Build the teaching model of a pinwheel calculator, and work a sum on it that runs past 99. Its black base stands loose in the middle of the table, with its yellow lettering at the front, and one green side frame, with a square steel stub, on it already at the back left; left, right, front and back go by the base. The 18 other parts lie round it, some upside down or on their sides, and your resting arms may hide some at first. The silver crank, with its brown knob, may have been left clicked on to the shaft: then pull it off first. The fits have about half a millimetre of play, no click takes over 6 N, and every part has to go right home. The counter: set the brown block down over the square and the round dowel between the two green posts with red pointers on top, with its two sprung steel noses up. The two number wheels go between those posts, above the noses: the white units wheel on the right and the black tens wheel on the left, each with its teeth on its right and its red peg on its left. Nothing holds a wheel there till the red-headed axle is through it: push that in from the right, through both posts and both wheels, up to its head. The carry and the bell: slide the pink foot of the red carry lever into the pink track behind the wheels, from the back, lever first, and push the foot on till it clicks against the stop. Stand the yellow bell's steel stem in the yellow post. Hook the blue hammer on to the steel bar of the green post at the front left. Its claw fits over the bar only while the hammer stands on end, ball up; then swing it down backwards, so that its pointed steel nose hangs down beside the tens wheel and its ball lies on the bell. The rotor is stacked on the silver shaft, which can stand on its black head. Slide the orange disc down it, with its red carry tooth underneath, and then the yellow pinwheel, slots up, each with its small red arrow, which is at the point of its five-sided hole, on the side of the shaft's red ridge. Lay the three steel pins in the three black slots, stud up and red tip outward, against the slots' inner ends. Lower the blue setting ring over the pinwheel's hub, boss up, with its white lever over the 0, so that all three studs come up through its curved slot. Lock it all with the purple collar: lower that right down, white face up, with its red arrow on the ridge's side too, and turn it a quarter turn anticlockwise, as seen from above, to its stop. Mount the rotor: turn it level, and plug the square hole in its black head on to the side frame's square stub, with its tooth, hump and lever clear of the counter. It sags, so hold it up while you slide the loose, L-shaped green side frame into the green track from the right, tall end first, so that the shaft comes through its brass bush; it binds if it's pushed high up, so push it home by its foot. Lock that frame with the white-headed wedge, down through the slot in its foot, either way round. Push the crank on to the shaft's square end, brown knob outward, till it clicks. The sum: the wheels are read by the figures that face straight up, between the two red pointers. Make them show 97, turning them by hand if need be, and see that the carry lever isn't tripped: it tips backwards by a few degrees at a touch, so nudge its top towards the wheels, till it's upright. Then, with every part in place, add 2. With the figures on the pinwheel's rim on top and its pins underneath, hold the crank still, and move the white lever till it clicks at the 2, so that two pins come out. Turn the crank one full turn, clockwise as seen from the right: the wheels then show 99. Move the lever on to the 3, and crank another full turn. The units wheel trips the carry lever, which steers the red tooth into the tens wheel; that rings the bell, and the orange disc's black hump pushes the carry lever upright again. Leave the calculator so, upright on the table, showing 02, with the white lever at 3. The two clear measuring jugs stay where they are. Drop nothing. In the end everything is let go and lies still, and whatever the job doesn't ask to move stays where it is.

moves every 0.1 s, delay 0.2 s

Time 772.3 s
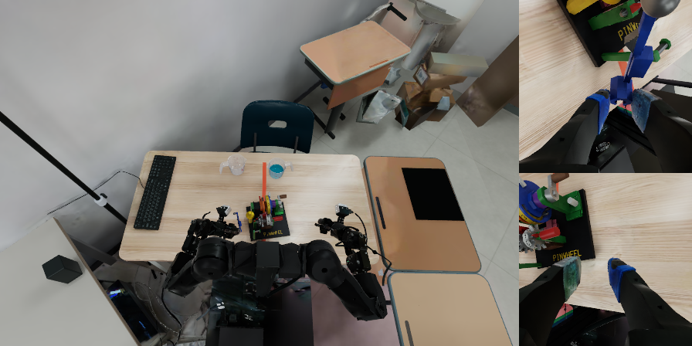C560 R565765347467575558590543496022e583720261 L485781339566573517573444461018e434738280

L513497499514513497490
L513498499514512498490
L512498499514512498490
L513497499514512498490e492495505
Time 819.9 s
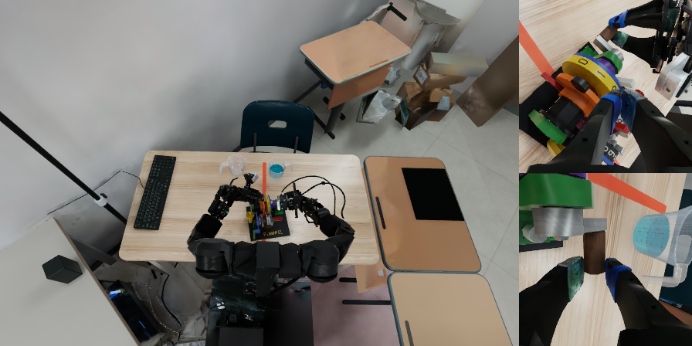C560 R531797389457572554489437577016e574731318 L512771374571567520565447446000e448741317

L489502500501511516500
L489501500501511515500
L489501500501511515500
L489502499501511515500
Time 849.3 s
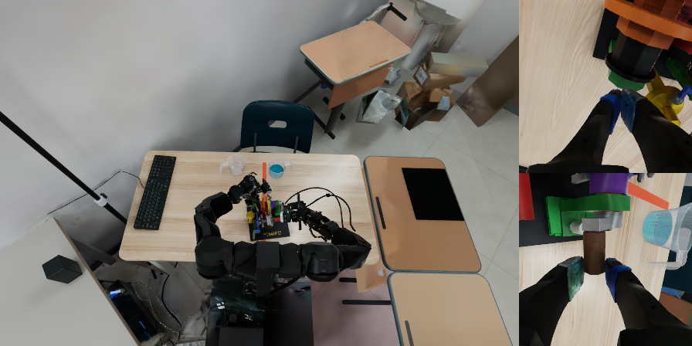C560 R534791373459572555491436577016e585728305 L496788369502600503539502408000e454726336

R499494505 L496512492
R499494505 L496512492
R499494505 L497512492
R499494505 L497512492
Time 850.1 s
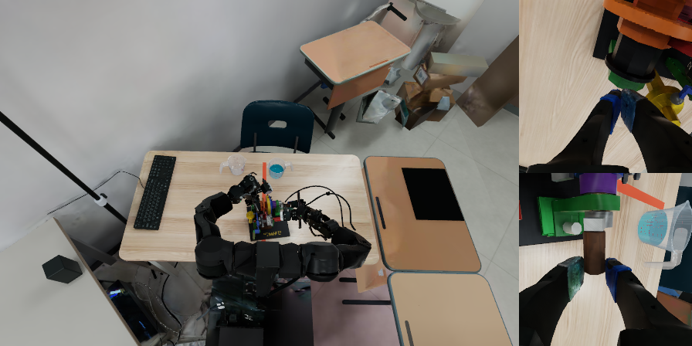C560 R533790375458572556492436576016e585728305 L496788369502600503539502408000e454726336

R500497504 L496512492
R498494507 L496512492
R499494510 L496512492
R498496510 L497512492
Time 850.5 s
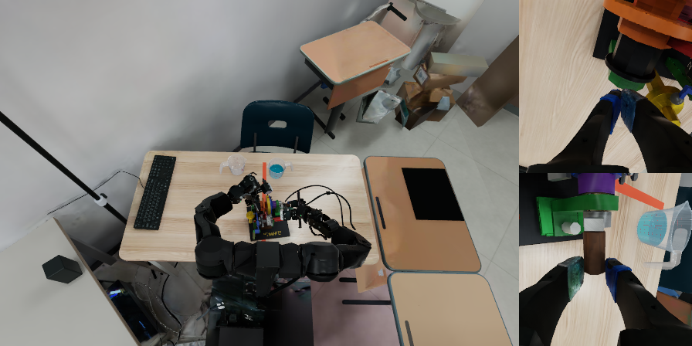C560 R533789375458572556492436576016e585728306 L496788369502600503539502408000e454726336

R498497511 L497512492
R498498512 L496512492
R498499512 L496512492
R498500512 L497512492
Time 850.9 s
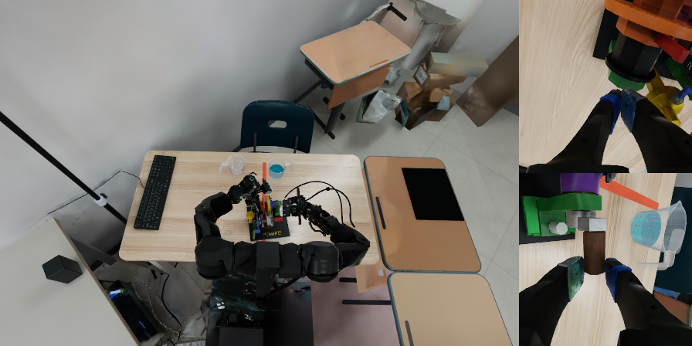C560 R533787379458572556491436576016e584728308 L496788369502600503539502408000e454726336

R499502512 L497512492
R499503512 L497512492
R499504511 L496512492
R499506510 L496512492
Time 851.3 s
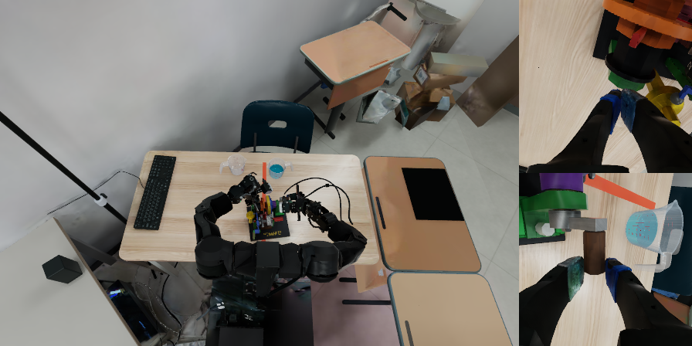C560 R532788383458572556492436576016e582729311 L496788369502600503539502408000e454726336

R499507509 L497512492
R499508509 L497512492
R500509507 L497512492
R500510506 L496512492
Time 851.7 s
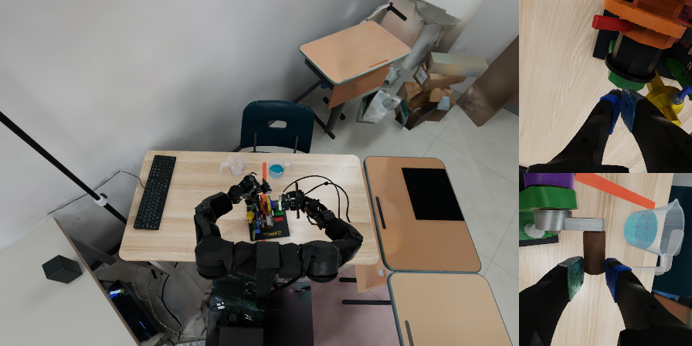C560 R532790386458571556492436576016e580730313 L496788369502600503539502408000e454726336

R500507504 L496512492
R499506503 L497512492
R500507503 L496512492
R499508502 L497512492
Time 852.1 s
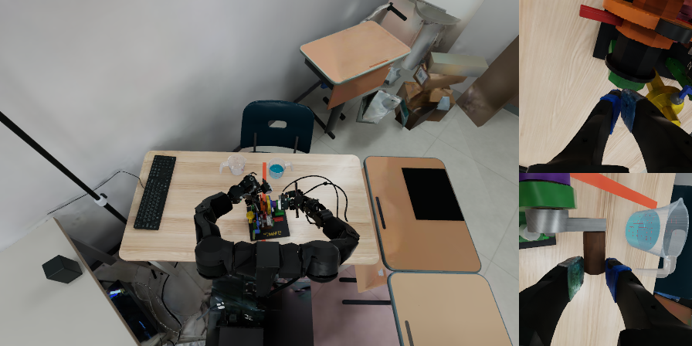C560 R532792388457571556492436576016e578731315 L496788369502600503539502408000e454726336

R500508501 L497512492
R500509500 L496512492
R500509500 L496512492
R500506499 L496512492
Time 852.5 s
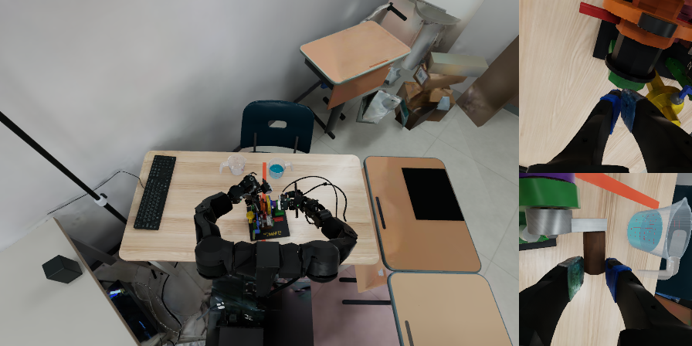C560 R531794388457571556492435576016e576732315 L496788369502600503539502408000e454726336

R500504499 L497512492
R501503500 L497512492
R501503500 L496512492
R500503499 L496512492
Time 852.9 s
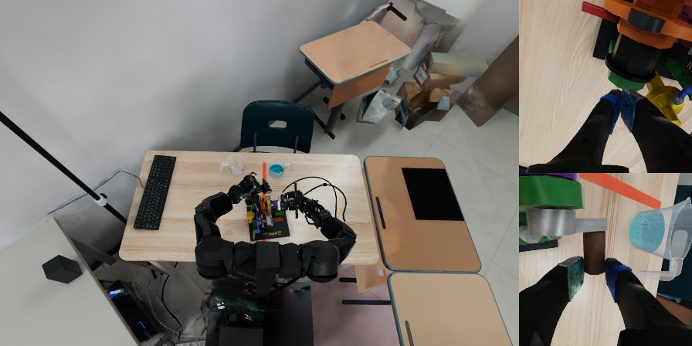C560 R531796389457571556492435576016e576732316 L496788369502600503539502408000e454726336

R500503499 L497512492
R500503500 L497512492
R500502500 L496512492
L496512492
L497512492
L497512492
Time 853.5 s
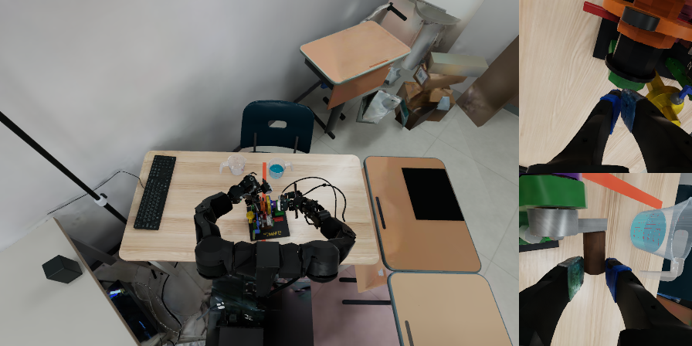C560 R531796389458571556492435576016e575732316 L496788369502600503539502408000e454726336

L496512492
R501502499 L497512492
R501503499 L497512492
R500504499 L497512492
R500504499 L497512492
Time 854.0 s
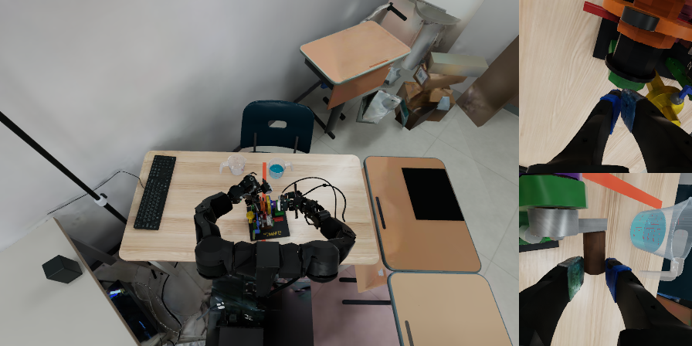C560 R531796389458571557492435576016e575732316 L496788369502600503539502408000e454726336

R500502499 L496512492
L496512492
L497512492
L497512492
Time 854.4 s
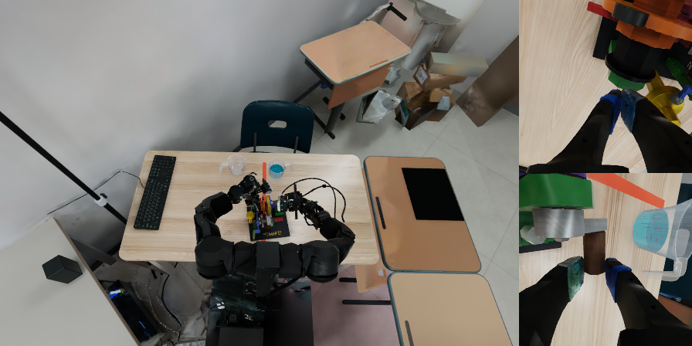C560 R531797388458571557492435576016e575733316 L496788369502600503539502408000e453726336

L497512492
L496512492
L496512492
L496512492
L496498494
L496484497
L499472499497496497500
L507464505499493492500
L509474507499489490500
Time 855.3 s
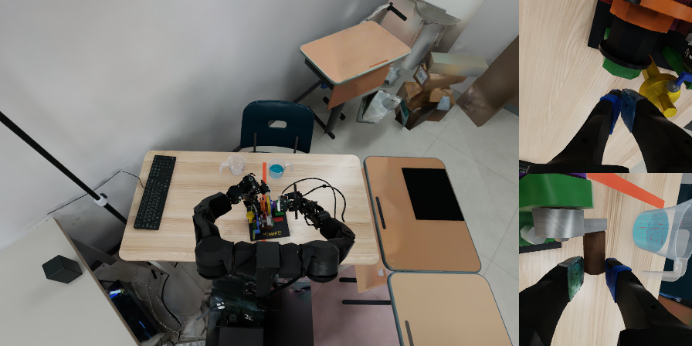C560 R531797388458571557492435576016e575733316 L494786367500600499540499408000e452726336

L512487505498486488500
L512494503497485487500e492495500
L510497502496485487500e491496499
L506497504497486489500
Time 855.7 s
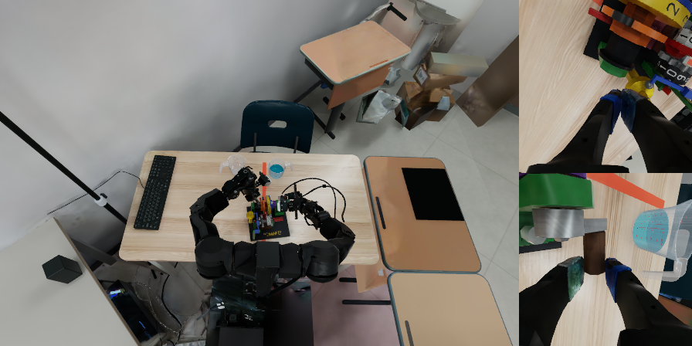C560 R531797388458571557492435576016e575733316 L500777369516599497553489416000e450724337

L509495504497485487500
L511496502496485487500
L510497501496485487500
L512496502496485486500
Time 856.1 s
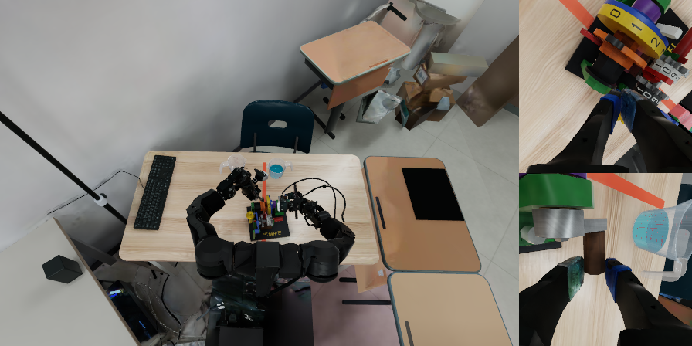C560 R531797388458571557492435576016e575733316 L504774371533594498566475429000e447724335

L510496502496485487500
L511496501496486487500
L511496501496486487500e503519485
L511496502496486487500e506522483
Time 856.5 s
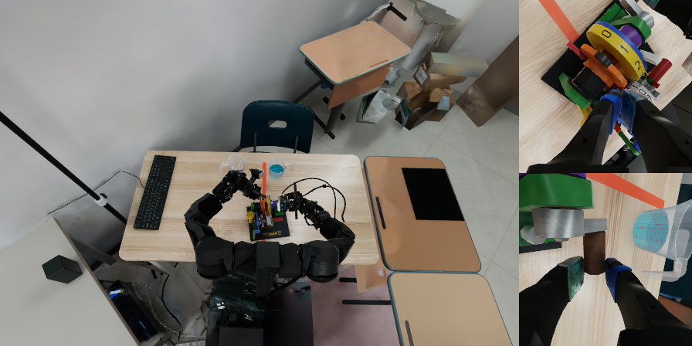C560 R531797388458571557492435576016e575733316 L508773373548588501573461444000e446727333

L514495501496485485500
L509497499498491491500
L507497499498493492500
L508495502498491491500e509514488
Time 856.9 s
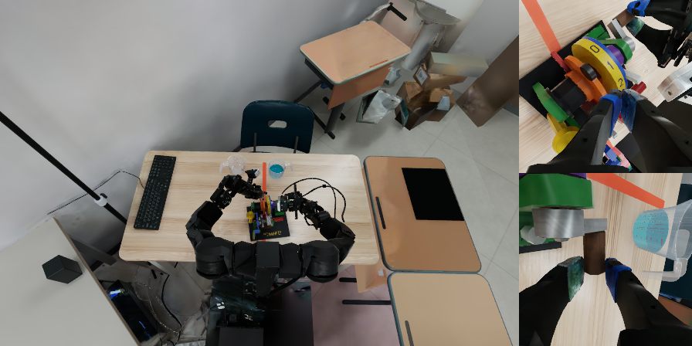C560 R531797388458571557492435576016e575733316 L512771375562578509574445463000e447734326

L507496502497491491500e512516486
L510496500497491490500
L508496501497490491500
L508496501497490491500
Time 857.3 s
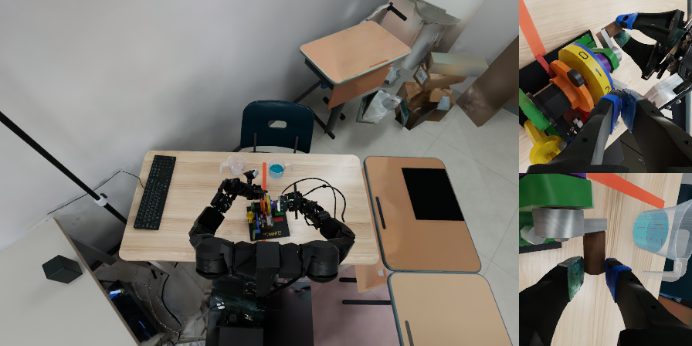C560 R531797388458571557492435576016e575733316 L514769376569571514571435473000e449739322

L505496500499495494500e509509491
L503498499500499497500e508506494
L502497500
L501498500
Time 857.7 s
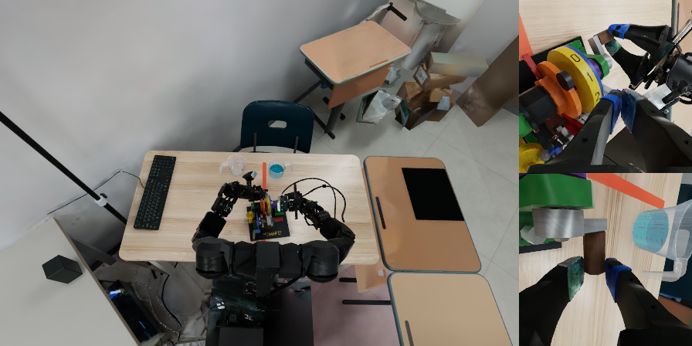C560 R531797388458571557492435576016e575733316 L516768377573565520568429482000e452742319

L500498501
L500498501
hold
hold
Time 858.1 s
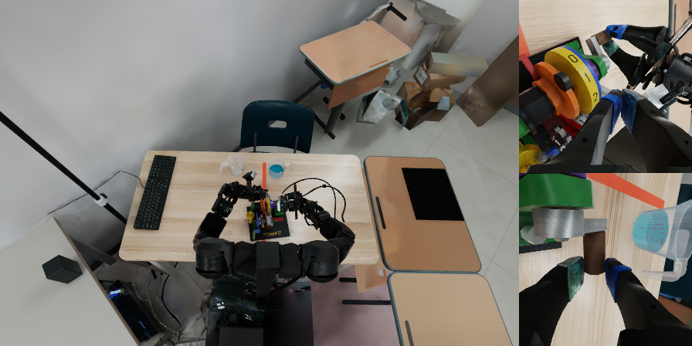C560 R531797388458571557492435576016e575733316 L516768377574564520567428482000e452742318

hold
L503505501
L506510501
L506512501
L503508501
L502506501e509503498
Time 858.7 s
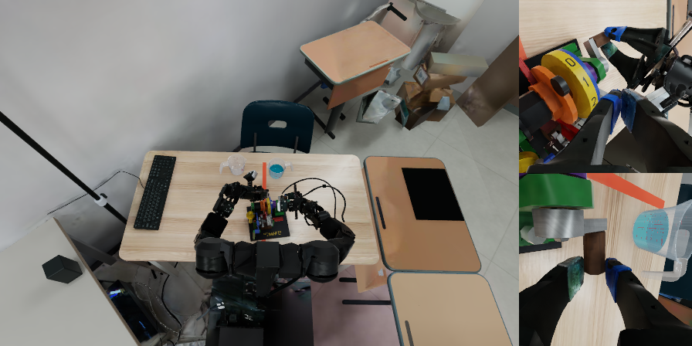C560 R531797388458571557492435576016e575733316 L517769378575563520566428482000e453743318

L502507501e510504498
L504506501
L503510500
L503509500
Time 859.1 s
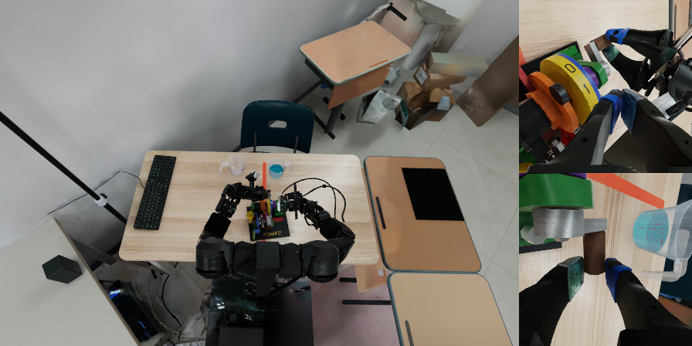C560 R531797388458571557492435576016e575733316 L519771378575564520567428481000e457743318

L502506500
L500503500
L500502500
L499502500
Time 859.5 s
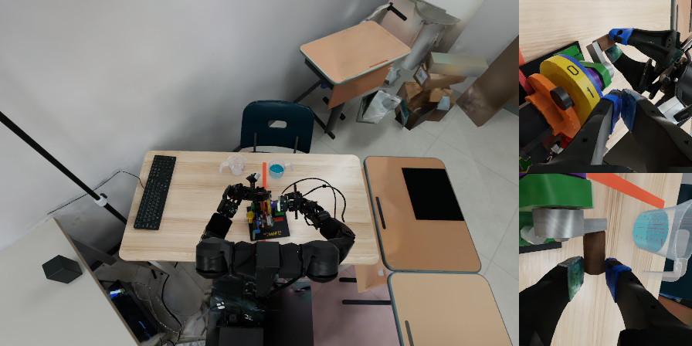C560 R531797388458571557492435576016e575733316 L520773378575563520566428482000e458744318

L500502500
L500502500
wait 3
L500500495
L501500490
L502501487
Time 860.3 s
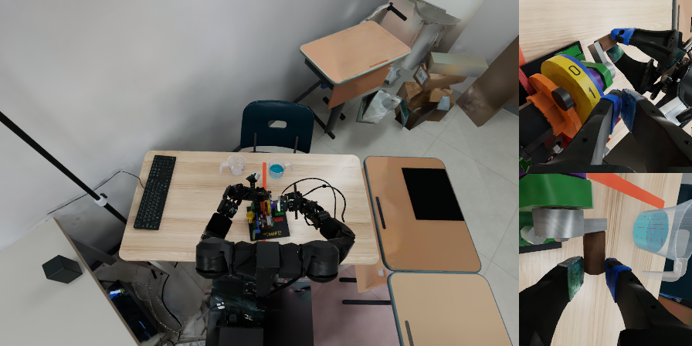C560 R531797388458571557492435576016e575733316 L520774378574564520567428482000e458744318

L501501487
L501502487
L501503486
L501504485
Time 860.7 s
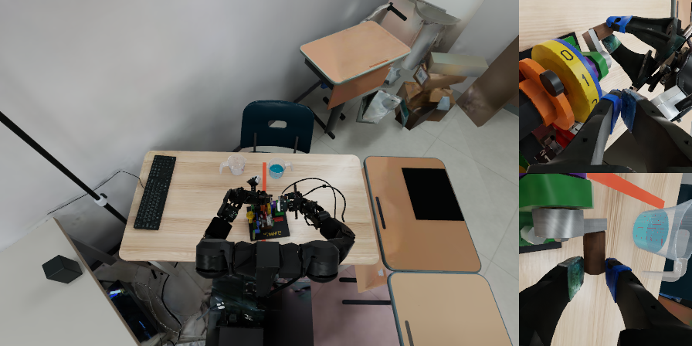C560 R531797388458571556492435576016e575733316 L521774374575563521566428482000e457745314

L501504487
L500503492
L500503494
L500504494
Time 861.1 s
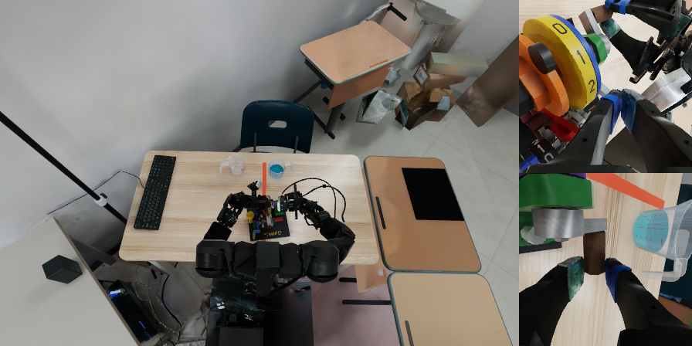C560 R531797388458571556492435576016e575733316 L522775369575563520566427482000e456747311

L500504493
L500502495
L499501498
L499498502
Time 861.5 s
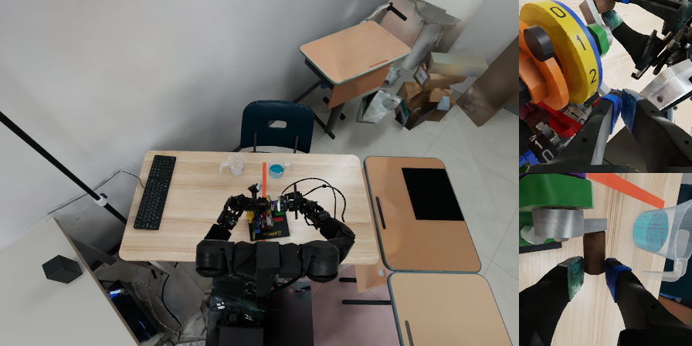C560 R531797388458571556492435576016e575733316 L522776367575563520566427482000e456747309

L498497505
L498497504
L499498503
hold
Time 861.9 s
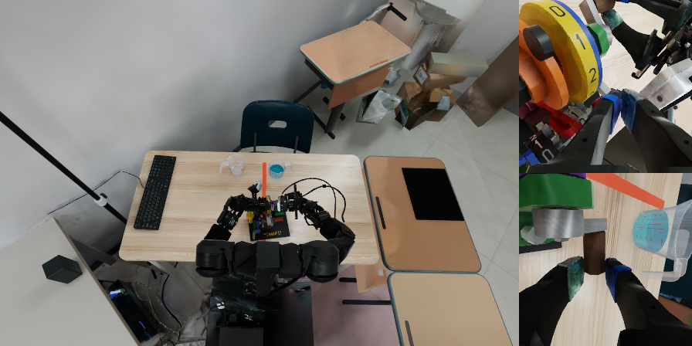C560 R531797388458571556492435576016e575733316 L522776367575564520567428482000e456747309

hold
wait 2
L492490500500501501500
L485481499500502502500
L483483502503507506500
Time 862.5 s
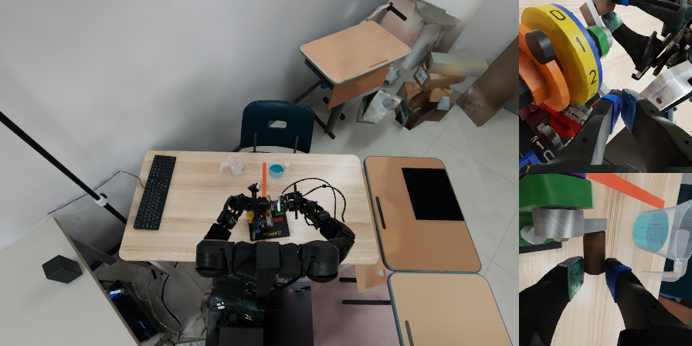C560 R531797388458571556492435576016e575733316 L522776367574564519567428482000e455747310

L484492504505511510500
L487498505505513512500
L489502504504514512500
L489503504504514512500
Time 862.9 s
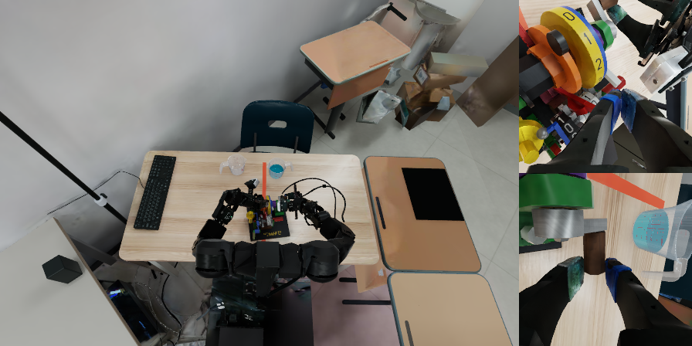C560 R531797388458571556492435576016e575733316 L516772367569571513571435472000e451744313

L488504504504514513500
L489504504504513513500
L489504504504513512500e493484519
L489503504504514512500e493482519
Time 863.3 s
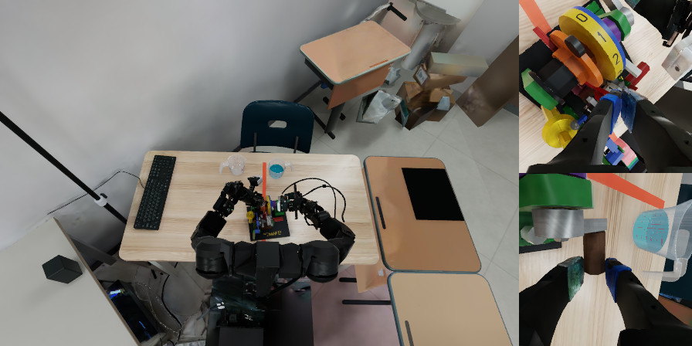C560 R531797388458571556492435576016e575733316 L512775367558581504573450454000e450740320

L487504505504514513500
L488503504504514513500
L488504504504513513500
L491503503503514512500
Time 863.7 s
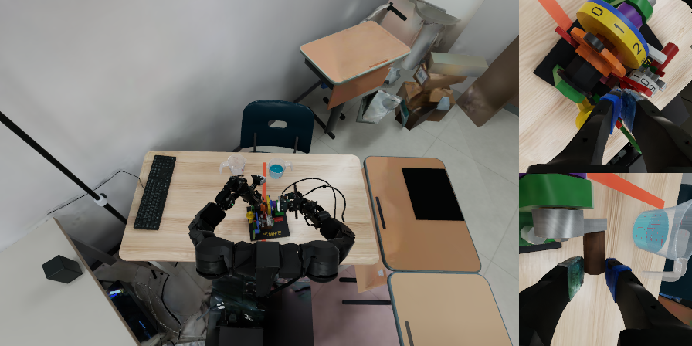C560 R531797388458571556492435576016e575733316 L507777367543590499570466437000e449735327

L491503503503514512500e499483515
L490503504504514512500e498482515
L488503505504514513500
L488504505504512512500
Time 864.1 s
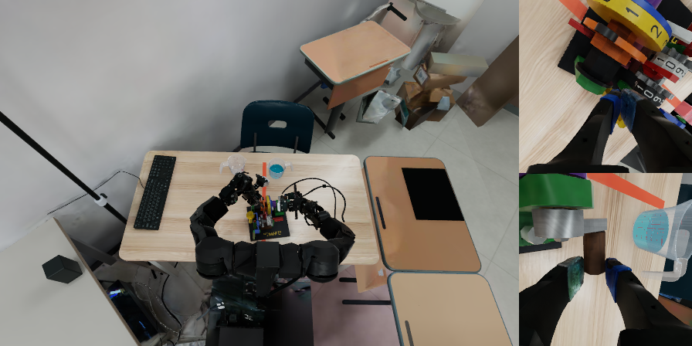C560 R531797388458571556492435576016e575733316 L504780367529596496562478425000e450731331

L492503503503511509500
L494502501502509507500e501489508
L493502502502508508500e500489508
L493502503503510509500
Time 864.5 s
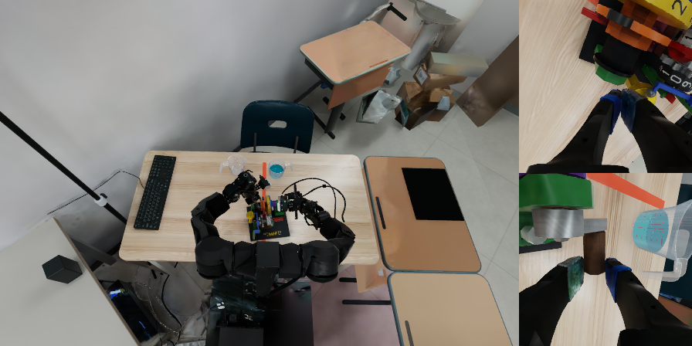C560 R531797388458571556492435576016e575733316 L498782368512599498549492413000e451727335

L492502503503509508500
L497501501501506504500
hold
hold
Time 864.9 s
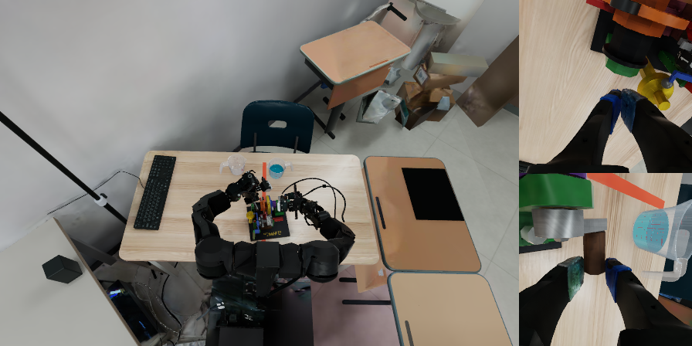C560 R531797388458571556492435576016e575733316 L495783368502600500539500408000e452724337

hold
hold
L502505500
L503508501
L503509500
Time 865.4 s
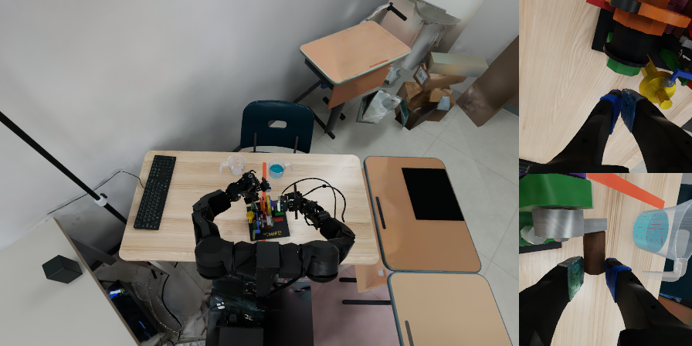C560 R531797388458571556492435576016e575733316 L495784368501600501538500408000e452724337

L502507499
L501506498
L501506498
L500506499
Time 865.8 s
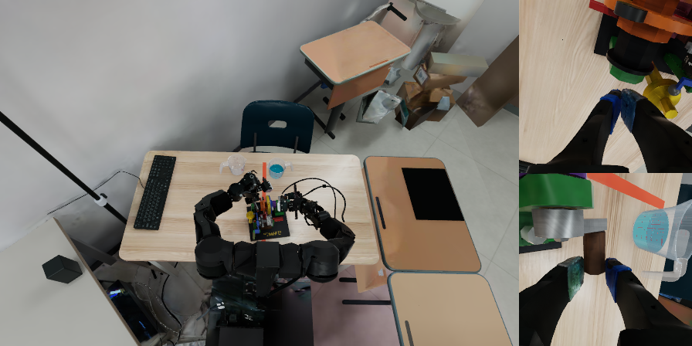C560 R531797388458571556492435576016e575733316 L495786369501600501538501407000e454724338

L500506498
L500505498
L501505498e503507496
L501505498e503507496
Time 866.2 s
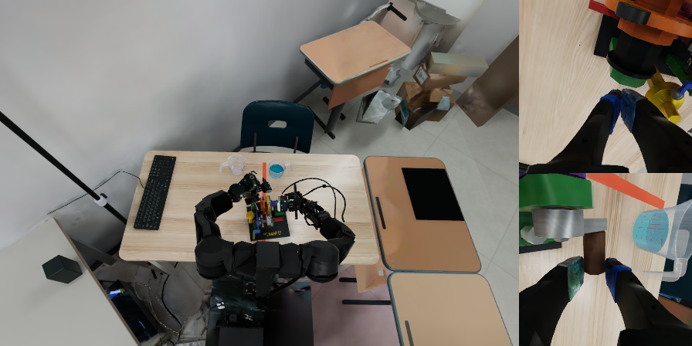C560 R531797388458571556492435576016e575733316 L495787369501600501538501407000e454725337

L502505497
L501504498
L500504498
L501503498
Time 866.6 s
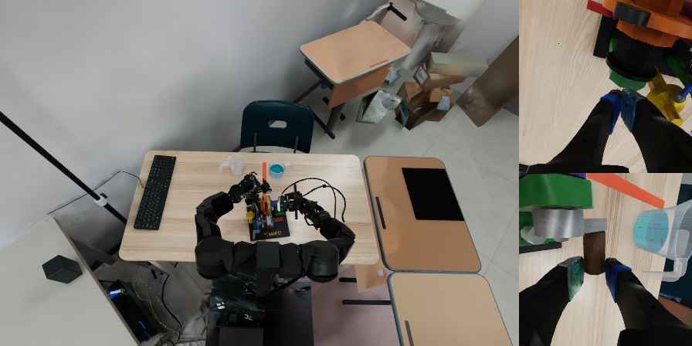C560 R531797388458571556492435576016e575733316 L495788369500600501537501407000e455726337

L501503498
L501503498
L501503498
L501503498
L501503498
L501505498
L500507497
L500507497
L500507497
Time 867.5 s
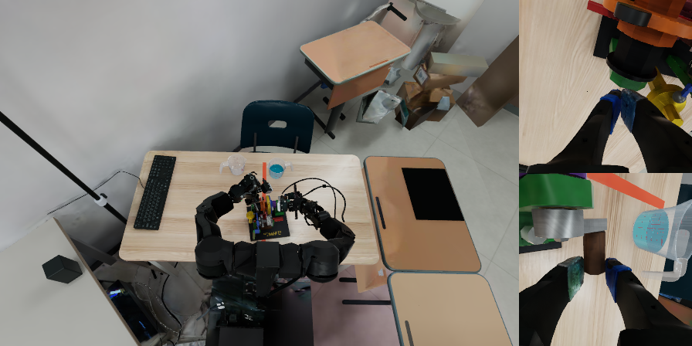C560 R531797388458571556492435576016e575733316 L495788369500600501537501407000e455726337

L500507497
L500507497
L501506497
L501507497
L500507497
L500507497
L500508496
L499508494
L499508495
L501508494
L501508494
L501508494
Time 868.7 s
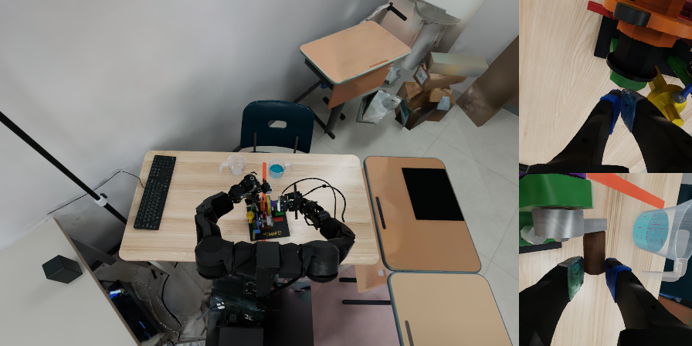C560 R531797388458571556492435576016e575733316 L495788369500600502537502407000e455726336

L501508494
L501508494
L501508494
L501508494
L500509494
L500510493
L500510493
L500510493
L500510493
L500510493
L500510493
L500510493
L500510493
L500510493
R500503499 L500510493
R500506498 L500510493
R500507497 L500510493
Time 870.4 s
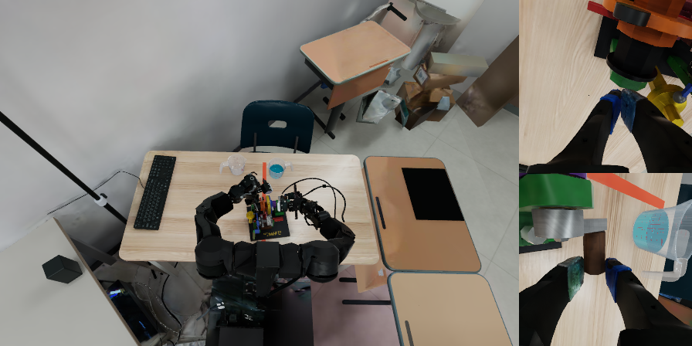C560 R531798388458571556492435576016e575733316 L495788369501600502537502407000e454727336

R500507496 L500510493
R500506496 L500510493
R500507496 L500510493
R500506496 L500510493
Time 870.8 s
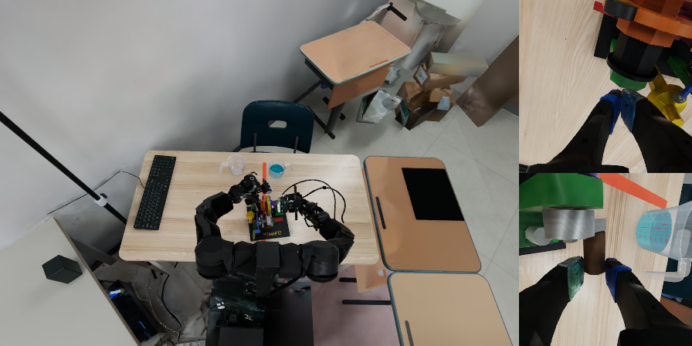C560 R531799387457570557493435575016e574733315 L495788369501600502537502407000e454727336

R500506495 L500510493
R500505495 L500510493
R500506494 L500510493
R500505494 L500510493
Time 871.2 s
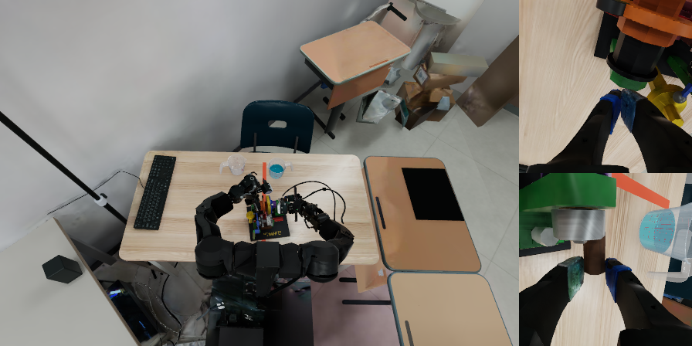C560 R532800387457570557493434575016e574734315 L495788369501600502537502407000e454727336

R500506493 L500510493
R501506492 L500510493
R501507492 L500510493
R501507490 L500510493
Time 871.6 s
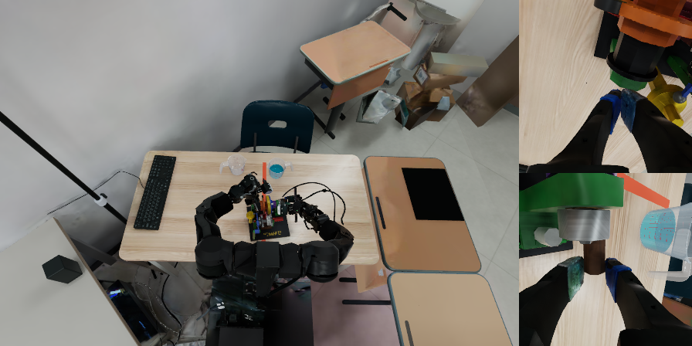C560 R532801386457569558494434574016e574734314 L495788369501600502537502407000e454727336

R501508489 L500510493
R501508490497499499490 L500510493
R501507491497499499490 L500510493
R500507492497499499490 L500510493
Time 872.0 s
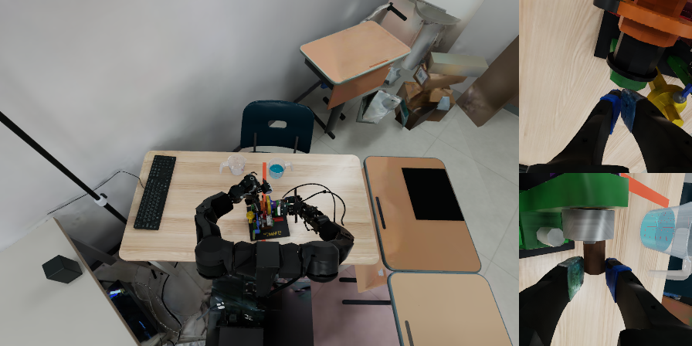C560 R532801386458569559494433574016e574734314 L495788369501600502537502407000e454727336

R501507492497499499490 L500510493
R500507492497499499490 L500510493
R500506493 L500510493
R500503496 L500510493
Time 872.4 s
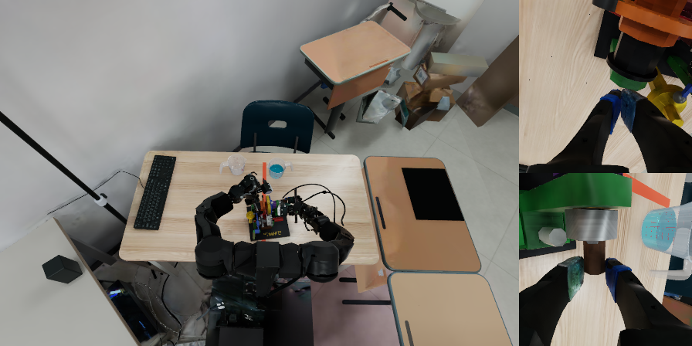C560 R532802385458569558494434574016e574734313 L495788369501600502537502407000e454727336

L500510493
L500510493
R500500498 L500510493
R501501496 L500510493
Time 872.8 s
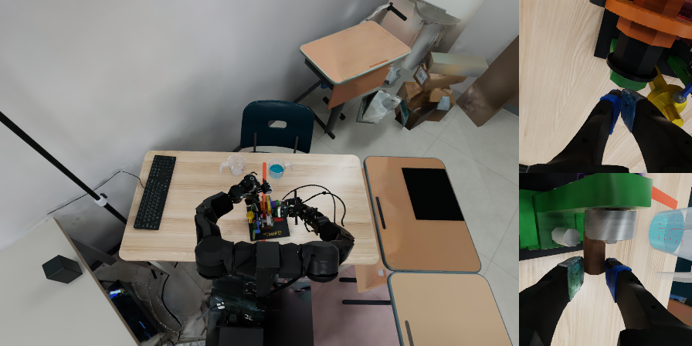C560 R532803383457570557493435576016e575734313 L495788369501600502537502407000e454727336

R500501495 L500510493
R500500495 L500510493
R500500495 L500510493
R501500495 L500510493
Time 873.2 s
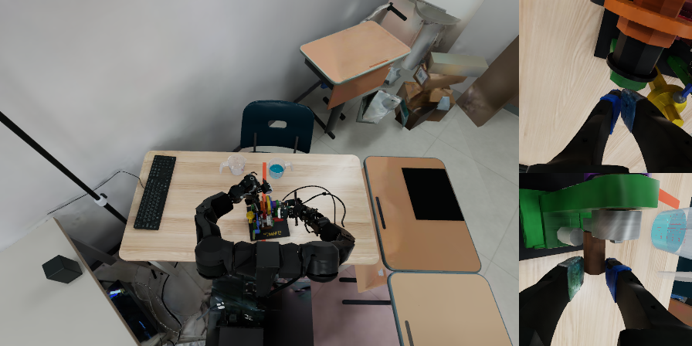C560 R532803382458571557493435576016e575734312 L495788369501600502537502407000e454727336

R501499495 L500510493
R501499495 L500510493
R500499496 L500510493
R500498496 L500510493
